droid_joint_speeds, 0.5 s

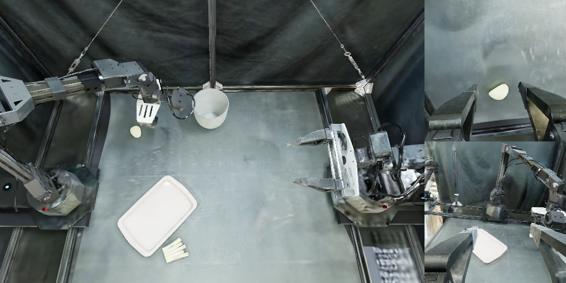R joints 2 -56 66 -5 -14 -1, -6 -169 329, -4 100 5, 99 4 11, 65. L joints 39 7 17 1 67 42, 235 195 105, -1 3 -100, -100 9 2, 53. Camera -191 1 821, 43 0 -90, -1 -100 0

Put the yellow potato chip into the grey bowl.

[0.00, 0.00, 0.00, 0.00, 0.00, 0.00, 0.01, 0.10, -0.11, 0.25, 0.00, -0.15, 0.76, 0.00]
